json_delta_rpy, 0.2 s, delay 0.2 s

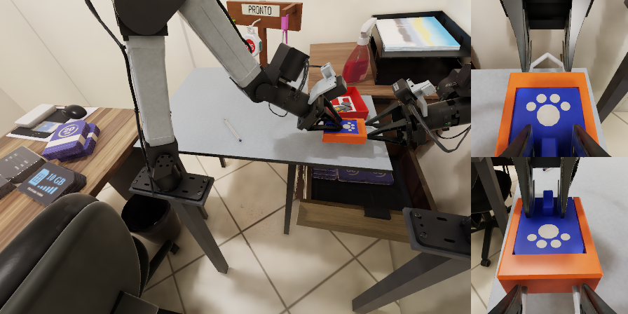R 223 -157 59, -2 92 -40, 100 2 0, 40. L 219 -72 76, 1 -88 -47, -100 -1 0, 28. Camera -241 4 438, 62 29 -73, 28 -95 -14

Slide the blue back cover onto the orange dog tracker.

{"right": {"position": {"x": 0.2, "y": 0.4, "z": -0.1}, "rotation": {"roll": -0.2, "pitch": 0.0, "yaw": 0.0}, "grip": 0.00}, "left": {"position": {"x": 1.1, "y": 5.1, "z": 11.7}, "rotation": {"roll": -0.5, "pitch": -0.7, "yaw": -0.1}}}
